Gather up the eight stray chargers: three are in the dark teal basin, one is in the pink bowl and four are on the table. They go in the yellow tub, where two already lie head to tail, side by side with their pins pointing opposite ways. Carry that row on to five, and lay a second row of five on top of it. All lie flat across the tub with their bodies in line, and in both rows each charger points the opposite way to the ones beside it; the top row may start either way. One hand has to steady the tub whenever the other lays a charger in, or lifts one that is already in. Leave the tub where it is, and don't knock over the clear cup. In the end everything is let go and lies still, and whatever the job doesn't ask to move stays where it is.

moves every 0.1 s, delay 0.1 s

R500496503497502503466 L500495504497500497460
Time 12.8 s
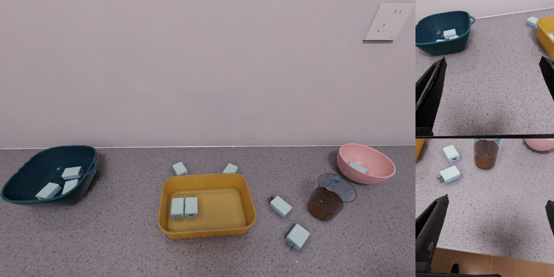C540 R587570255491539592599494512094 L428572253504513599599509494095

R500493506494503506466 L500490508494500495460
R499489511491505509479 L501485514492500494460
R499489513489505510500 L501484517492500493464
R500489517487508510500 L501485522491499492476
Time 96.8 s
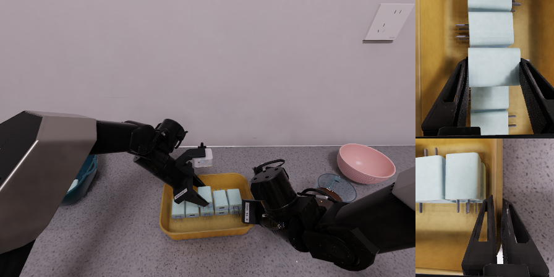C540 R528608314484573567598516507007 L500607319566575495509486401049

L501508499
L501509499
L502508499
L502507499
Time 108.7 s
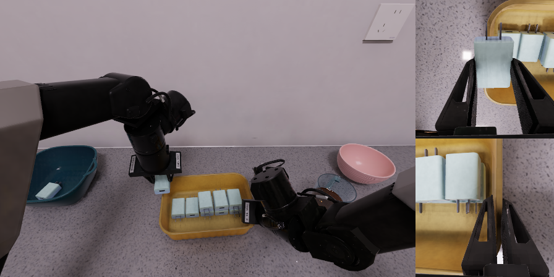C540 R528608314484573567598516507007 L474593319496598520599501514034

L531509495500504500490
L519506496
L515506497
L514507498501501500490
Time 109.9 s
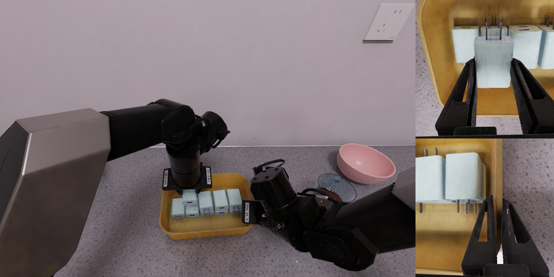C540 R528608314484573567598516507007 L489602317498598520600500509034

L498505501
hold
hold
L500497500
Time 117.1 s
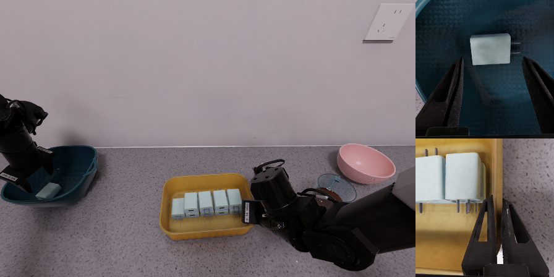C540 R528608314484573567598516507007 L383607329476597506523500597060

L498505499
L500502499
hold
hold
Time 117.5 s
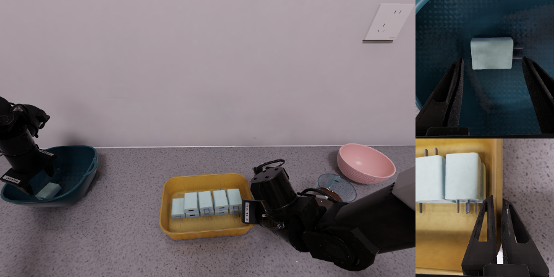C540 R528608314484573567598516507007 L382609329475597505520500598060

hold
L500503500
L500506500
L500508499
L500507499
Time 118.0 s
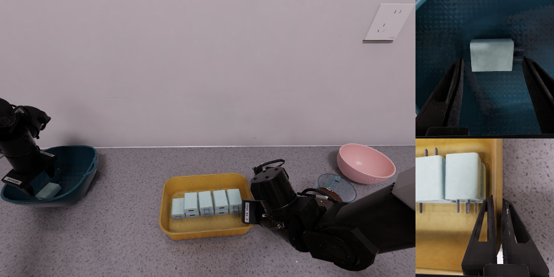C540 R528608314484573567598516507007 L382610329475597505520500598060

L501505500
L501505500
L500507500
L500508499
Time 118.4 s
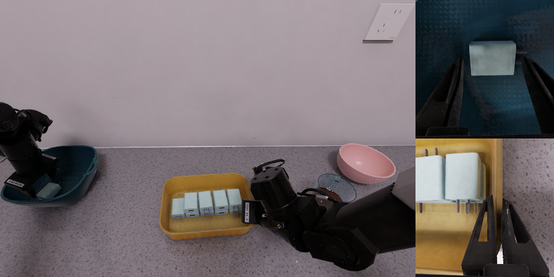C540 R528608314484573567598516507007 L382613329475597505520500598060

L500507500
L500507500
L501508500
L501508499
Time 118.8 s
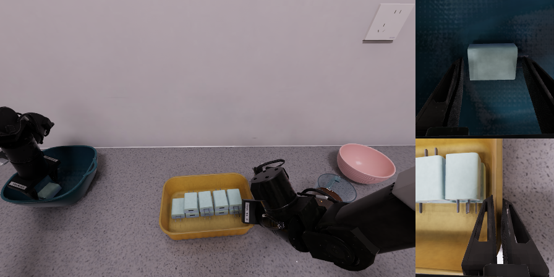C540 R528608314484573567598516507007 L382615329475597505520500598060

L500505499
L500501500
L500500500500500500460
L500501500500500500460
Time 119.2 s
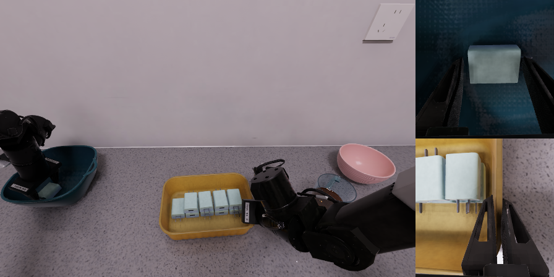C540 R528608314484573567598516507007 L382616328475597505519500598053

L501501500500500500460
L500500500500500500460
L500500500500500500460
hold
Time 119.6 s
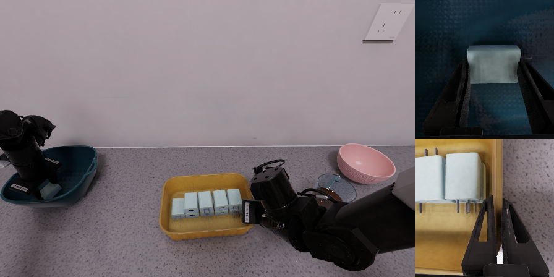C540 R528608314484573567598516507007 L382616328475597505519500598047

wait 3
L500491500499504499490
L500482500498509499490
L502472501497514498490
L503466501497517498490
L506466502498518498490
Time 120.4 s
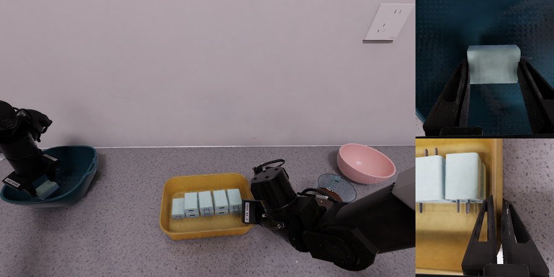C540 R528608314484573567598516507007 L383612327477597503532505595047

L510468501499518498490
L517472500499518498490
L521474499500519499490
L528478499499520498490
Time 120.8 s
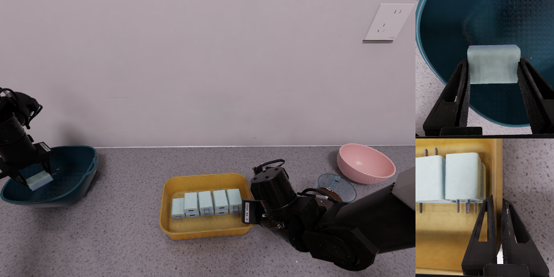C540 R528608314484573567598516507007 L387599327481598505558507581047

L531479498498520498490
L533487497497520497490
L534490497498520497490
L534492496497520497490
